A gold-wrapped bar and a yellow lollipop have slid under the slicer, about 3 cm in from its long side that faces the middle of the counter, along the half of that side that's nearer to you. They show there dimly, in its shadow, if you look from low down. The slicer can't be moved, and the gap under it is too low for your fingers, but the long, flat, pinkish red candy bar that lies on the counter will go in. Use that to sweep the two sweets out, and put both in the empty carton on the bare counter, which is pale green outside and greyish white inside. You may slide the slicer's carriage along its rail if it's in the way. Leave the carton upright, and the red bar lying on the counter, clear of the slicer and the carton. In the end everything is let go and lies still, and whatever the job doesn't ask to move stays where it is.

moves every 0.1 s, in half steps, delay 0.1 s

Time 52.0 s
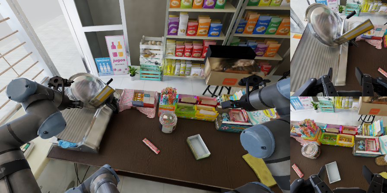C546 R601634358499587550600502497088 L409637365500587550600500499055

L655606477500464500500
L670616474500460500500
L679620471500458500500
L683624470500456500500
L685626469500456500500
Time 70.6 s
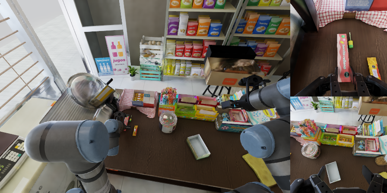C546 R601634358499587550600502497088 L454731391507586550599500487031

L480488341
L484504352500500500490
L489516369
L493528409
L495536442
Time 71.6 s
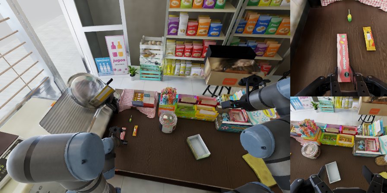C546 R601634358499587550600502497088 L450735365506586550599500488031

L498504498500500500516
L500502498500500500512
hold
hold
hold
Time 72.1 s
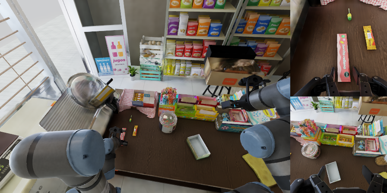C546 R601634358499587550600502497088 L450735365506586550599500488047

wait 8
L500494500
L500488500
L502466502
L505448507498500500500
L526440523491500502500
L547436540485500503500
L581454565475500503500
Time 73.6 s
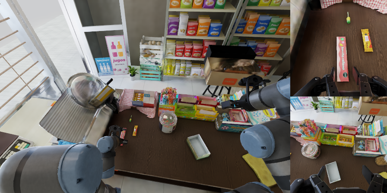C546 R601634358499587550600502497088 L452730366506587549599500487047

L610470584466502506500
L623486593462502505500
L625498593462502505500
L602504575469502504500
L577506556477500504500
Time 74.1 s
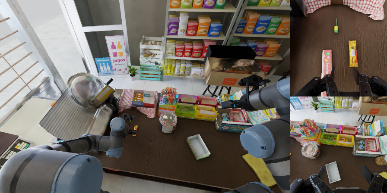C546 R601634358499587550600502497088 L466726378505594534599500487047

L550504536485500503500
L528504522491500502500
L514502511
L507502505
L504502503
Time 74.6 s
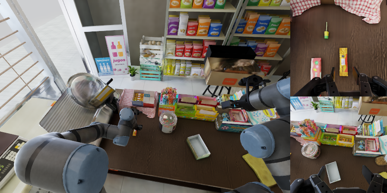C546 R601634358499587550600502497088 L474726383503596526599500487047

hold
hold
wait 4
L499504504
L500508510
L504522523
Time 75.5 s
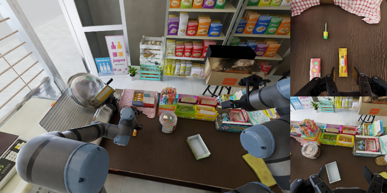C546 R601634358499587550600502497088 L474727384503597526599500487047

L507536536
L507544536
L506546530
L504542521
L502536513
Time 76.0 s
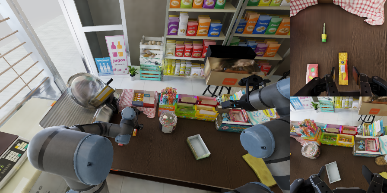C546 R601634358499587550600502497088 L475732388503597526599500487047

L501526506500500500460
L499516504500500500460
L500510502500500500460
L500506500
L498502500500500500467
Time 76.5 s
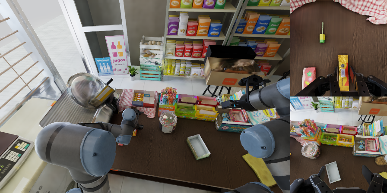C546 R601634358499587550600502497088 L476736389503597526599500487028

L498502498500500500478
L498500498500500500478
L498500498498500500478
hold
hold
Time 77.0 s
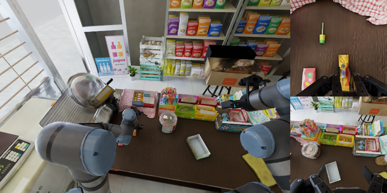C546 R601634358499587550600502497088 L476736389503596526599500486022

hold
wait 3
L501496496
L501492494
L512474490
L521458486
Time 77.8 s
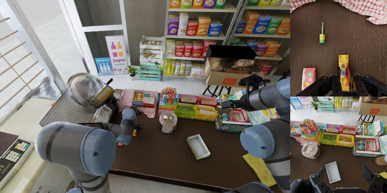C546 R601634358499587550600502497088 L475736389503597526599500486022

L552438471500496500490
L579426460502494500490
L618424439502488500490
L647428423502484500490
L670432411502482500490
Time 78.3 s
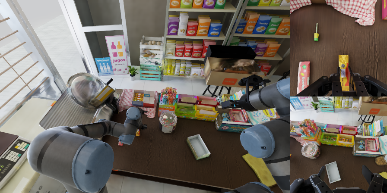C546 R601634358499587550600502497088 L484728384503597525599500489022

L684436401500480500490
L693438397500478500490
L697440396500478498490
L701448400500476500490
L706456405500476500490
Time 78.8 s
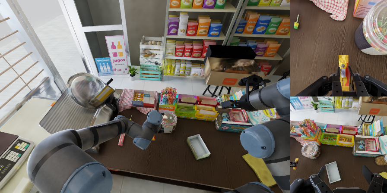C546 R601634358499587550600502497088 L512719370500597526600500500022

L711470419502476500490
L715482430502476500490
L722492439502476500490
L724500446500478500490
L726504450500478500490
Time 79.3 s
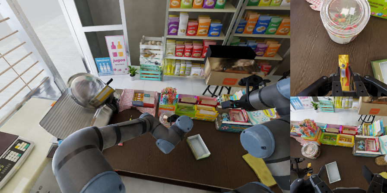C546 R601634358499587550600502497088 L543715359496597526599500512022

L725506452500478500490
L704506456500480500490
L685506460500480500490
L638504470500486500490
L600500477500488500490
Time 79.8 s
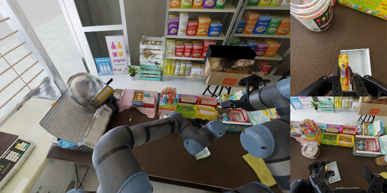C546 R601634358499587550600502497088 L575717353494597525597500523022

L562498485500494500490
L534496490
L518496493
L509496496
L505496497
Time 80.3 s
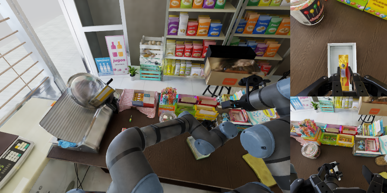C546 R601634358499587550600502497088 L585717351493597525596501527022

L502494498
L502494498
L500496498
hold
hold
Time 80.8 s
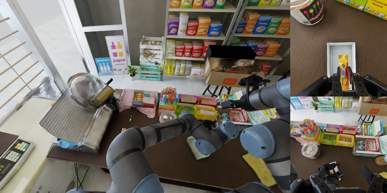C546 R601634358499587550600502497088 L585717350493597525596501526022

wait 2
L498508500
L496516499
L496540497500498500490
L494558497
L496576497
L496586497
